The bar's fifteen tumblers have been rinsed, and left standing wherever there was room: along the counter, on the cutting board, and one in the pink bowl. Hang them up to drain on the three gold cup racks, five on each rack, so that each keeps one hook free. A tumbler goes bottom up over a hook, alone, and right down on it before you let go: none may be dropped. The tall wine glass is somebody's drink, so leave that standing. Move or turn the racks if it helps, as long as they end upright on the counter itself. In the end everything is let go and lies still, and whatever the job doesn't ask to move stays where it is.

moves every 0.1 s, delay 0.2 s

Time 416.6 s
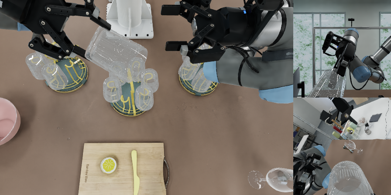C565 R483576309581555480441575469067 L508568318400500495495500600088

R483565525545539506490
R477570531546544507490
R471574536547547508490
R464577542547551510490
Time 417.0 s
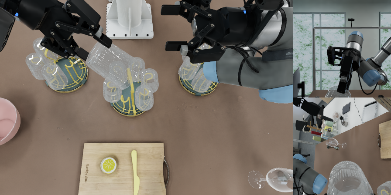C565 R480588314572565478435575510067 L508568318400500495495500600088

R457578548546553512490
R450577553544554514490
R444574558540555515490
R439569561537554517490
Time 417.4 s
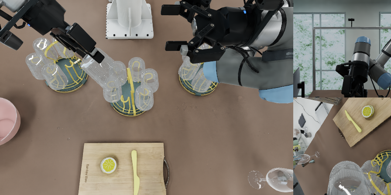C565 R471607323556580479445555563067 L508568318400500495495500600088

R435563563533553518490
R433555563529551519490
R434548561524548519490
R436540558520543518490
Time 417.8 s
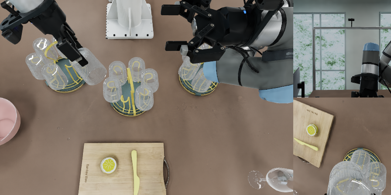C565 R456624337535592485476524594067 L508568318400500495495500600088

R441532553516538517490
R448525546513532515490
R457518538509526513490
R469513528506518510490
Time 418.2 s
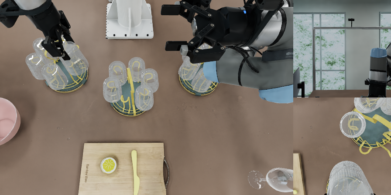C565 R441633351516598492509507599067 L508568318400500495495500600088

R480508518504512506490
R489504511502506503490
R495502506501503502490
R498501503
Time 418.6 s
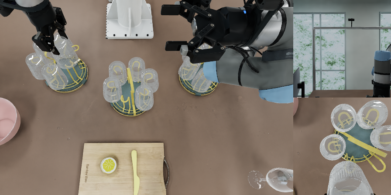C565 R434636357508600495524503597067 L508568318400500495495500600088

R499500502
hold
hold
hold
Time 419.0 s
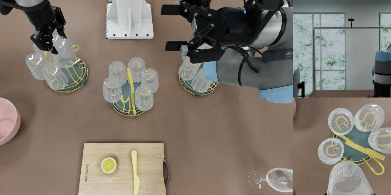C565 R433636357506600495525503597067 L508568318400500495495500600088

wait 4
R502506499
R505511498501500500490
R506516497502500500490
R505521497
R504523498
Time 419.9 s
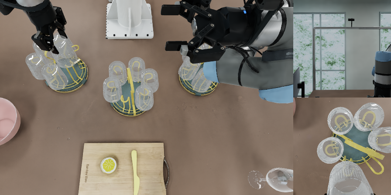C565 R434637357507600495524503597067 L508568318400500495495500600088

R502524499
R500526500
R499526500
R499526500
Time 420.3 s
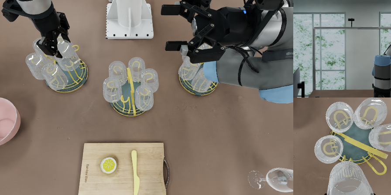C565 R435643357507600497524502597067 L508568318400500495495500600088

R499526500
R499526500
R499526500
R499526500
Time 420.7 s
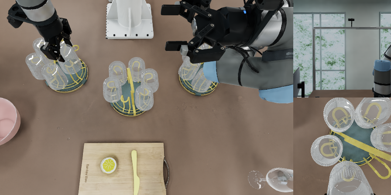C565 R435649357507600497524502597067 L508568318400500495495500600088

R499526500
R499526500
R499526500
R499527499
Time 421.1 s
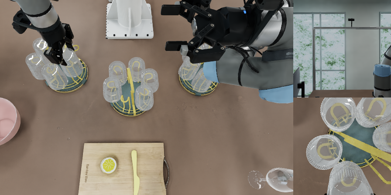C565 R435654357507600497524502597067 L508568318400500495495500600088

R499527499
R498527499
R498520500
R498517500
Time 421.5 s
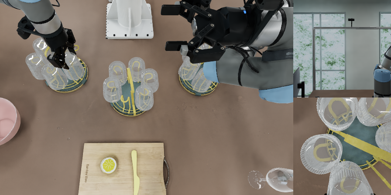C565 R435661357507600497524502597067 L508568318400500495495500600088

R499515500
R499513500
R499512500
R499510500
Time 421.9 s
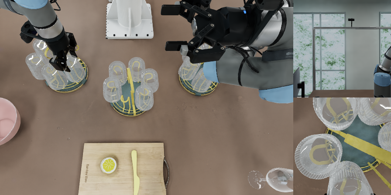C565 R435664357507600497524502597067 L508568318400500495495500600088

R499508500
R498506500500501500514
R498505500500501500512
R498503500500501500512
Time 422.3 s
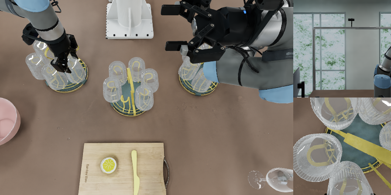C565 R435666357507600497524502597067 L508568318400500495495500600088

R499501500500500500512
R499495500500500500516
R499489500
R499483500
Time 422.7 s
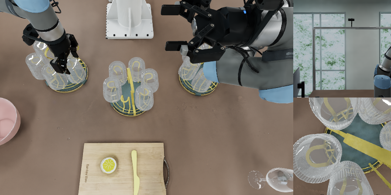C565 R435667357507600496525502597079 L508568318400500495495500600088

R499478499
R499476499
R499476499
R499475499500500500505
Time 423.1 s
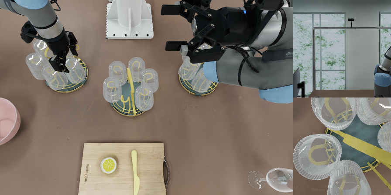C565 R435663357507600497525502597083 L508568318400500495495500600088

R499475499500500500505
R498475499500500500505
R498475499500500500505
R498475499
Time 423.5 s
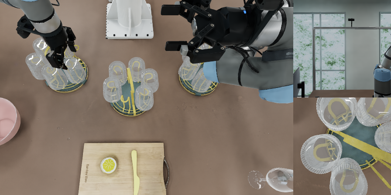C565 R435657357507600497524502597086 L508568318400500495495500600088

R499475499
R499481499
R499487499
R499492499
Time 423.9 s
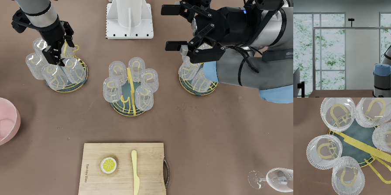C565 R435650357507600497524502597088 L508568318400500495495500600088

R499496499
R499498499
hold
hold
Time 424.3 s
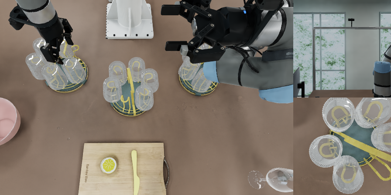C565 R435649357507600497524502597088 L508568318400500495495500600088

hold
hold
hold
hold
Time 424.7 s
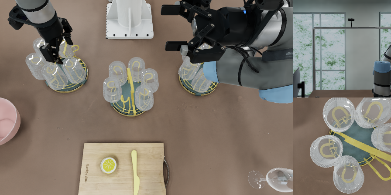C565 R435649357507600497524502597088 L508568318400500495495500600088

hold
hold
hold
hold
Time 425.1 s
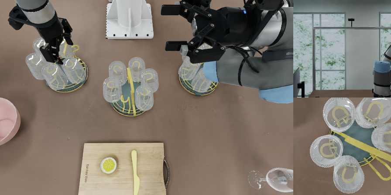C565 R435649357507600497524502597088 L508568318400500495495500600088

hold
hold
hold
hold
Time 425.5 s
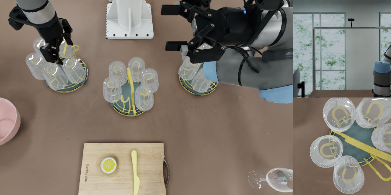C565 R435649357507600497525502597088 L508568318400500495495500600088

done
